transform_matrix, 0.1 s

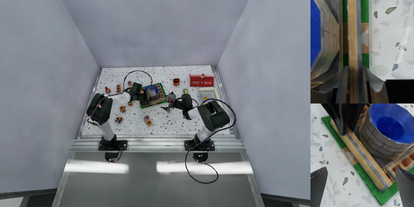R 300 -65 103, 40 91 -14, 88 -34 33, 85. L 334 54 43, 24 -68 -70, -95 -30 -4, 16. Camera -208 -47 932, 51 5 -86, 1 -100 -5
right matrix: -0.257 0.880 0.400 0.300 0.256 -0.337 0.906 -0.065 0.932 0.335 -0.138 0.103; gripper: 0.085
left matrix: 0.182 -0.955 0.236 0.334 -0.673 -0.296 -0.678 0.054 0.717 -0.035 -0.697 0.043; gripper: 0.016

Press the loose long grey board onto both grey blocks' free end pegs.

right matrix: -0.258 0.880 0.400 0.300 0.256 -0.337 0.906 -0.065 0.932 0.336 -0.139 0.103; gripper: 0.086
left matrix: 0.184 -0.951 0.250 0.342 -0.690 -0.306 -0.656 0.060 0.700 -0.052 -0.712 0.039; gripper: 0.000
